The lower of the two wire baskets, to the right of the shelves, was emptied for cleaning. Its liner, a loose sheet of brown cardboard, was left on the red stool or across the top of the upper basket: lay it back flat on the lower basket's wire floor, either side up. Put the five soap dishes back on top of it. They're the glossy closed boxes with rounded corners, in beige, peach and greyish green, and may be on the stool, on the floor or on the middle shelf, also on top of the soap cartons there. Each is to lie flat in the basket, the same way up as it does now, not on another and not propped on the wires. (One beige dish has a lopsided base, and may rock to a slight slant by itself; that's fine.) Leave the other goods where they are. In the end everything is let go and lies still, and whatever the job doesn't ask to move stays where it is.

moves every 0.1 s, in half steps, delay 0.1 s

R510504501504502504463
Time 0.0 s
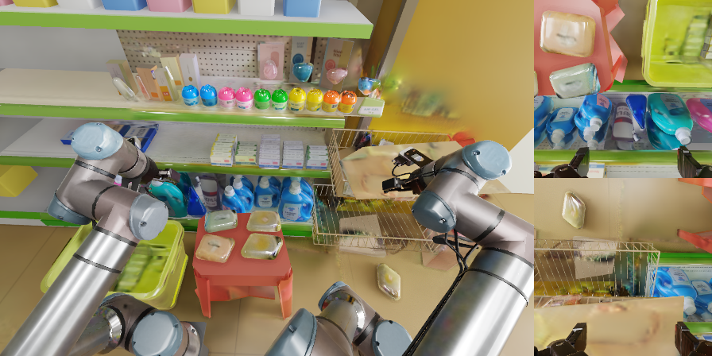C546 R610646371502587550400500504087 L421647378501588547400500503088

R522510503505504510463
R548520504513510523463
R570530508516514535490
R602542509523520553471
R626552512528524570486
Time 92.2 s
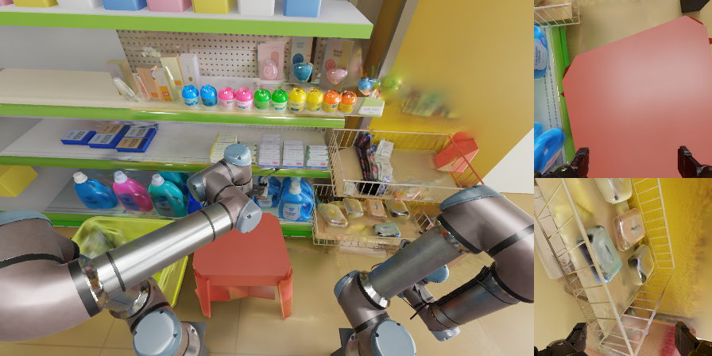C546 R677742379542562566533421552087 L484694376500600500483500402088

hold
hold
hold
hold
hold
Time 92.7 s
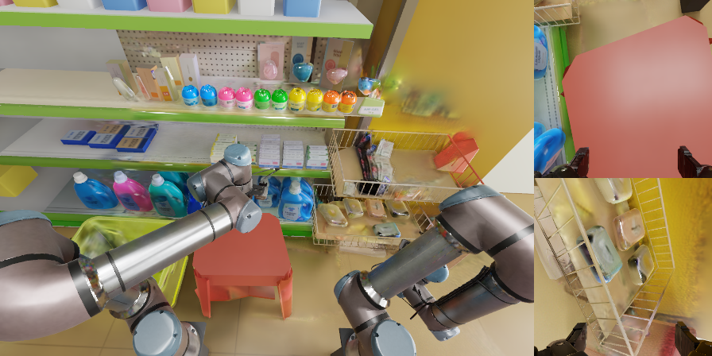C546 R677742379542562566533421553087 L484694376500600500483500402088

done
